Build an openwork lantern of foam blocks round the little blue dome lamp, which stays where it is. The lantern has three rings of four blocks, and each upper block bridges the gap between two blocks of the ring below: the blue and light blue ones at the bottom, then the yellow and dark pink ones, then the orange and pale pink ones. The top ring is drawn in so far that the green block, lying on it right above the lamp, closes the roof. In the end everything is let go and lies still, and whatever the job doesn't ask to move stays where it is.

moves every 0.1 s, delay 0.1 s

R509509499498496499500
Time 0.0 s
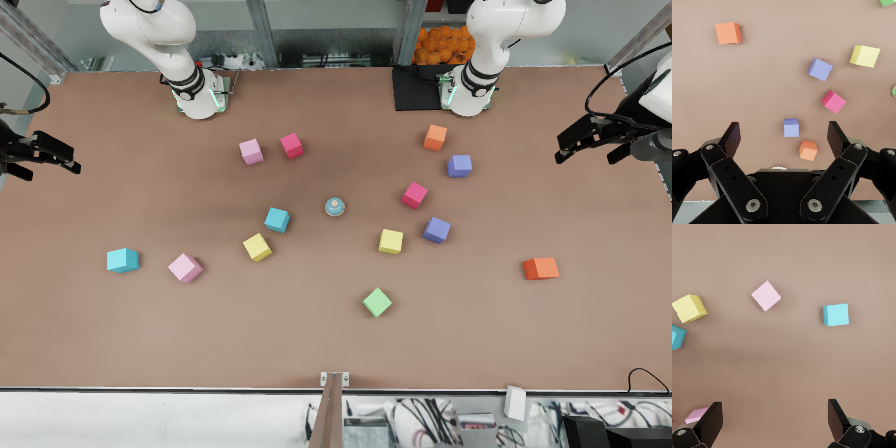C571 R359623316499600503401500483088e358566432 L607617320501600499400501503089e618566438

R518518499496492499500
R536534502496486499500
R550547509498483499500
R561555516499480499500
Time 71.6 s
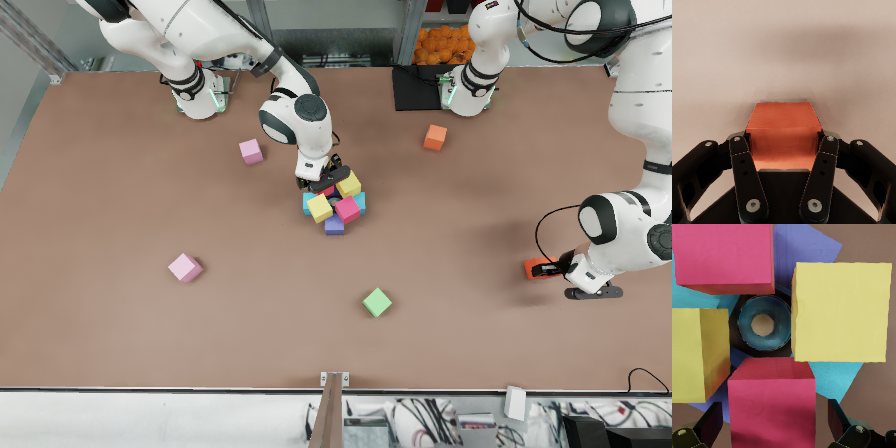C571 R480713359500600500414500449088e391586410 L655727289500600500400500494057e637601391

R484446501 L466456512501498500490
R470452491502498501500 L442460517501497500490
R458464481502496500500 L424467520502497501490
R440483471503495500500 L413476525502497501490
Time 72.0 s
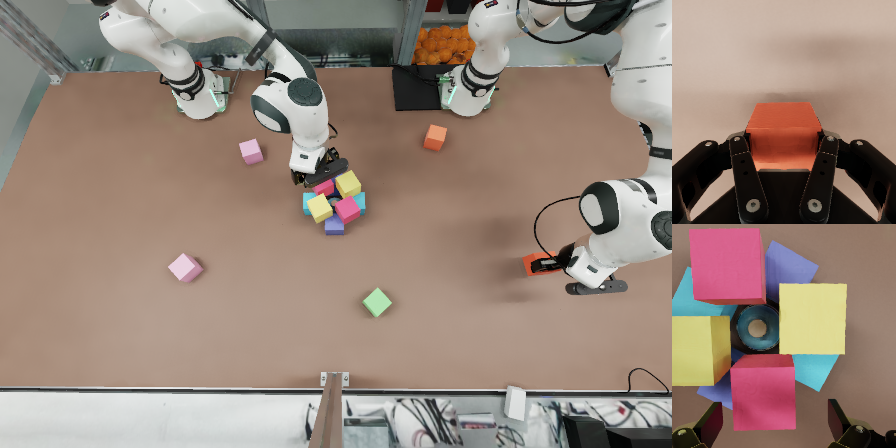C571 R477701355500600497414498449088e387580415 L645715291501600499400501492057e632592397

R428497466504494500500 L410481528502496501490
R422505464504494500500 L412482529502496501490
R422506464503493499500 L415481528501496501490
R425505465503493498500 L417480527501496501490
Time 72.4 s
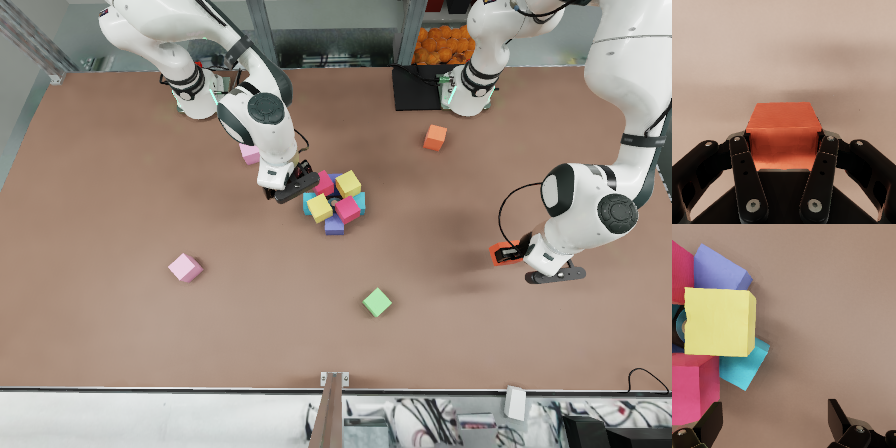C571 R459699344498600498416497446088e380577415 L620709296500600500401500488057e623585402

R427504466502492497500 L417479526501495500490
R428502465502492497500 L417479526501495500490
R428502465502492497500 L416479526501495500490
R429502464502492498500 L416480525501495500490
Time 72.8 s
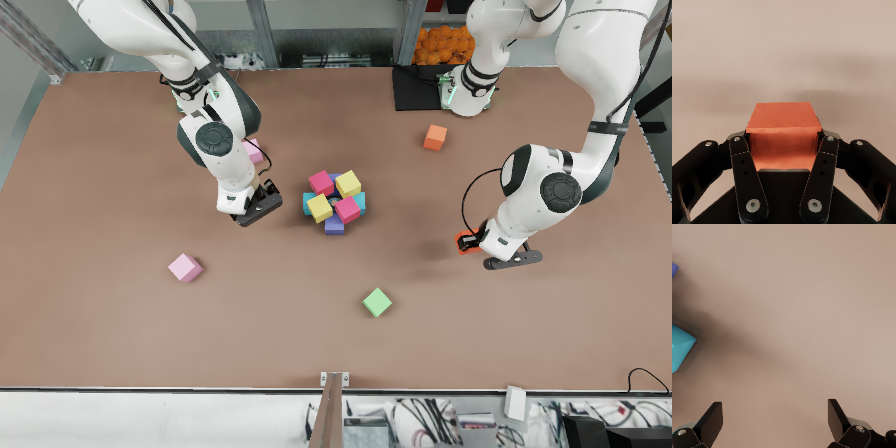C571 R435703330498600498420497440088e373576413 L593704304500600499401500483057e615581407

R430503463502492497500 L417480524501495500490
R432504462502492497500 L418480523501495500490
R434506460502493497500 L417479522501495500490
R435509457502493496500 L416478519501495500490
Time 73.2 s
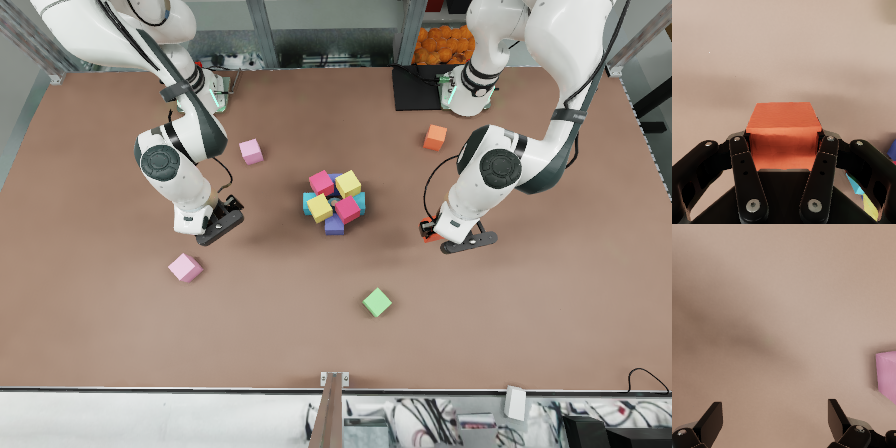C571 R407704316496600498425496434088e366577410 L563698313500600499403500476057e607579412

R437511453502493496500 L415478517501495500490
R439513450502493496500 L414479516502495500490
R441514449502493496500 L412481514502496500490
R452520455502494496500 L410484512502496500490
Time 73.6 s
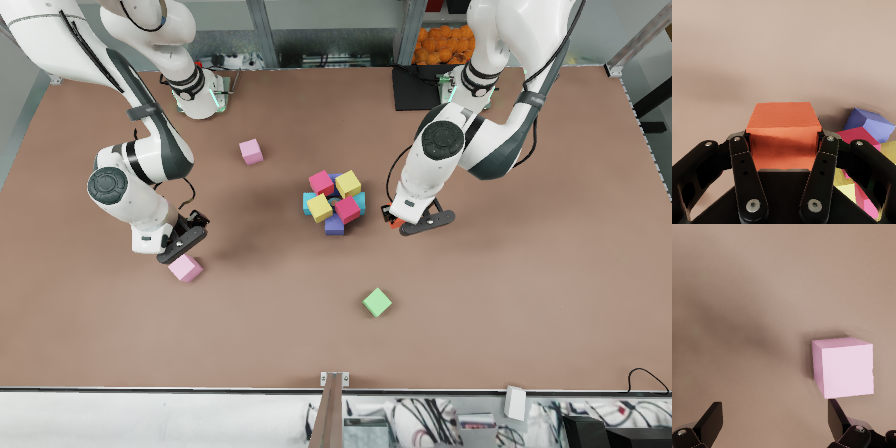C571 R387705306496600498428496430088e361579407 L540691320500600498404500472057e601578414

R461524461503494496500 L408488510502496501490
R477526472503495496500 L413492508502496501490
R488525480503496497500 L420495506503496501490
R497517487502497497500 L434505502503497500490
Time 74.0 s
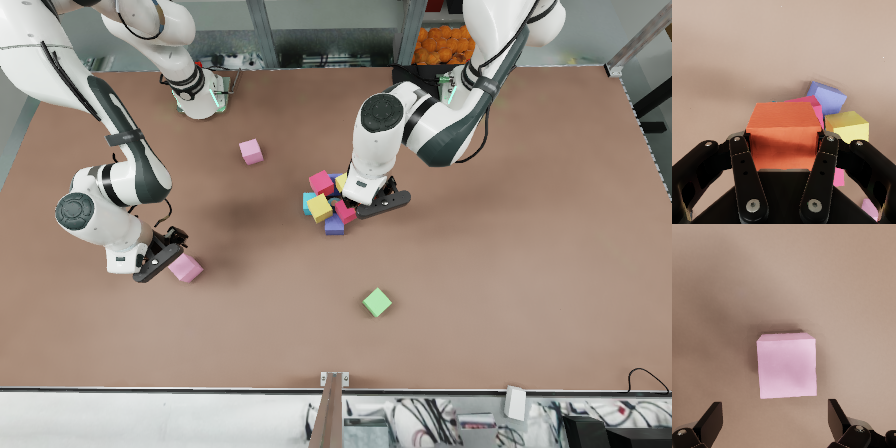C571 R372711296497600498431497427088e355585399 L515684328500600498405500467057e592582414

R501509490501498498500 L445514499503497500490
R502503491501498498500 L458524492503498501490
R501501491501498498500 L467531487503499501490
R501501492501498498500 L481530489
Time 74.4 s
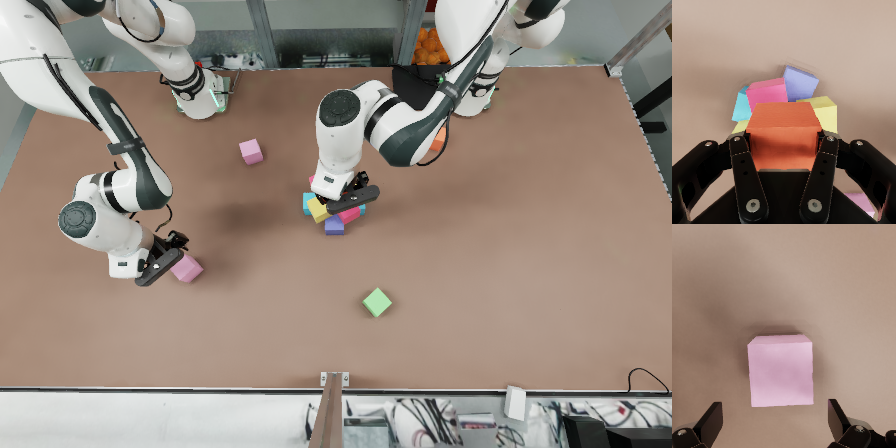C571 R370715294498600499432498427088e354588396 L497686331501600498406500465057e583589411

R501501493501498498500 L491526494
R501502495 L494516496
R501503497 L494508495
R502502499 L494504495
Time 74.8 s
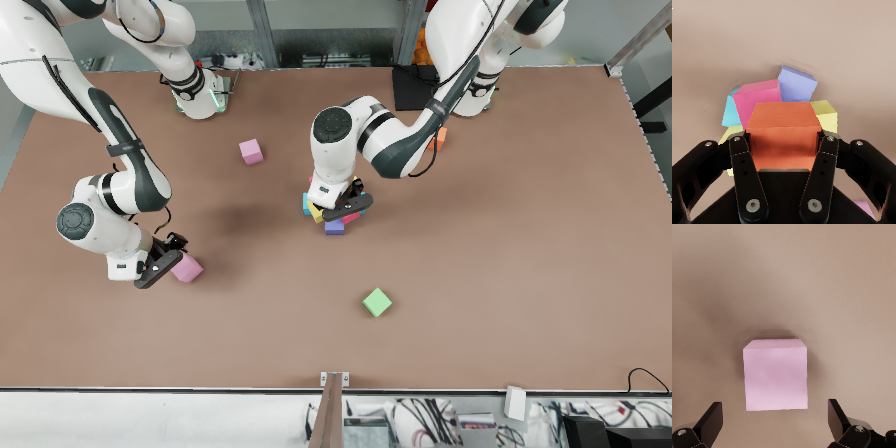C571 R370715292498600499433498426088e354588396 L495693330501600500407501464057e581594408

R502501500 L494503495
R502499501 L494503495
R502498502 L494503495
R502498502 L495503495
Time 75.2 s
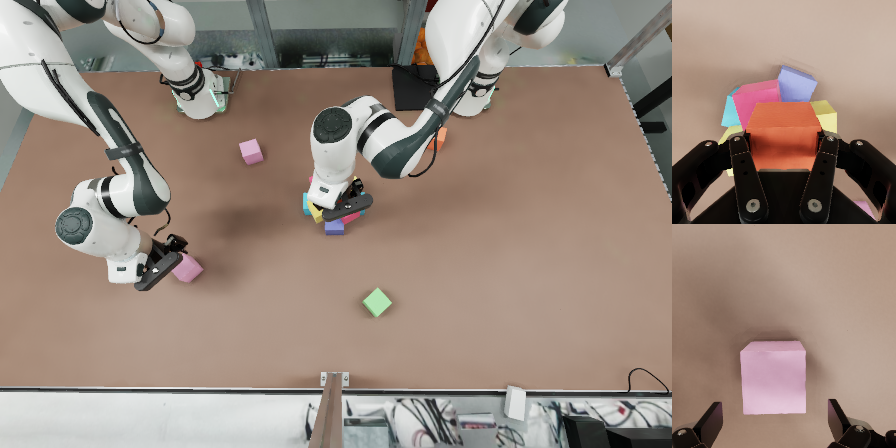C571 R370715292500600500433500426088e354590394 L495693330501600500407501464057e581594408

R501498502 L495503495
R500499502 L495503496
R500499502 L496503498
R499499502 L497502500
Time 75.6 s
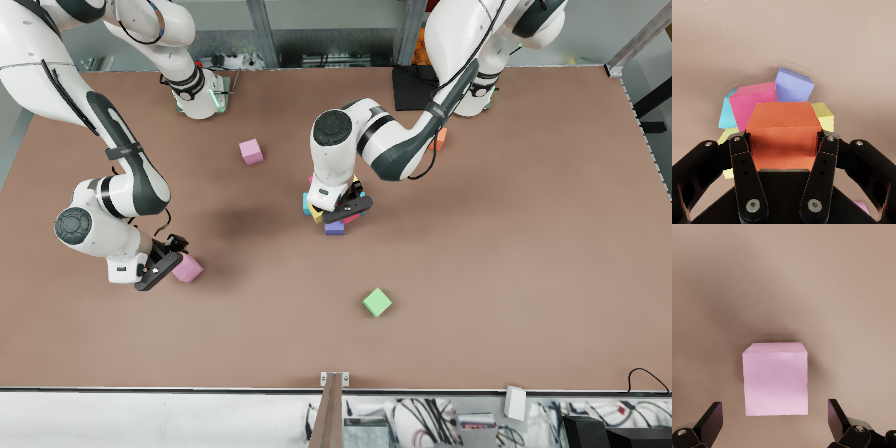C571 R371715292500600500433500426088e354590394 L495693329501600500407500464057e580595407

R499499502
R499499502
R499499502 L501498501
R499499502 L502498501
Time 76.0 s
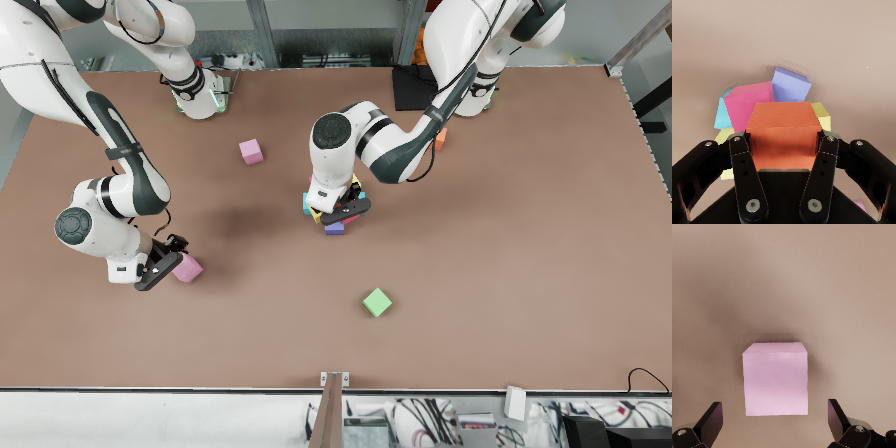C571 R371715292500600500433500426088e354590394 L493694329500600500407500464057e580596406

R499499502 L503499501
R499499502 L503499502
R499499502 L503499502
R499499502 L502499502
R499499502 L502499502
R499499502 L502499502
R499499502 L502499502
R499499502 L502499501
L502499501
L502499501
L501499501
L501499501
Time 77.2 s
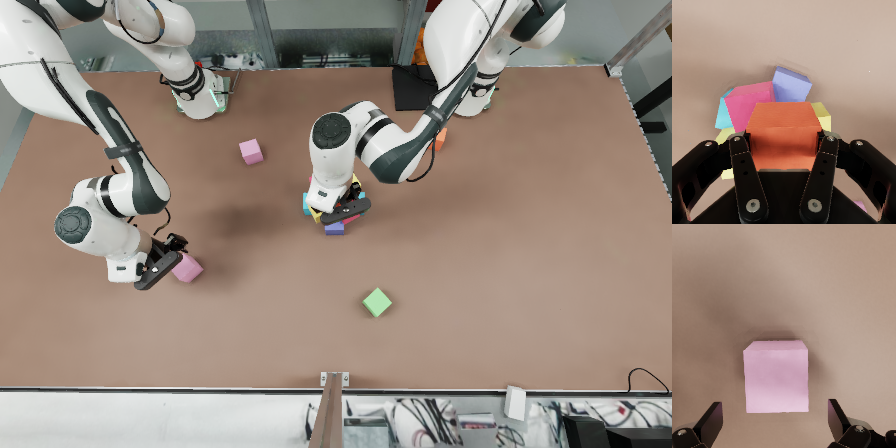C571 R371715292500600500433500426088e354589395 L494694329500600500407500464057e580596406

L501499501
L501499501
L501499501
R501510495 L501503500
R502521491 L500508499
R502530491 L501512500
R503539490 L501514500
